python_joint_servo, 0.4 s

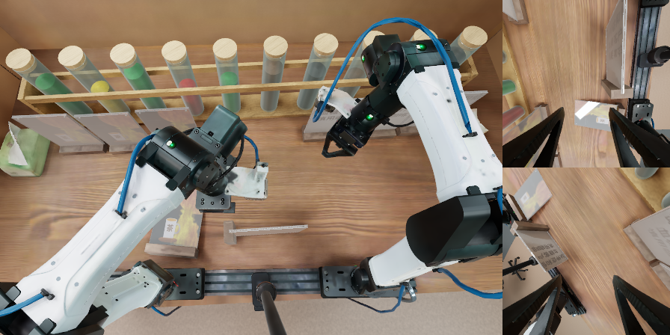R joints 6 104 99 -91 -21 -47, 301 -163 214, -14 35 -93, 75 -57 -33, 71. L joints -37 81 75 -77 8 56, 196 75 209, 2 -20 -98, -100 5 -3, 60. Camera 62 27 786, 31 -1 -95, -2 -100 0
right.servo_j([0.105, 1.824, 1.722, -1.594, -0.366, -0.822])
right.gripper.move(0.071)
left.servo_j([-0.652, 1.420, 1.316, -1.338, 0.147, 0.985])
left.gripper.move(0.060)

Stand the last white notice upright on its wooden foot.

right.servo_j([0.125, 1.822, 1.608, -1.596, -0.380, -0.606])
right.gripper.move(0.072)
left.servo_j([-0.958, 1.494, 1.344, -1.397, 0.000, 0.610])
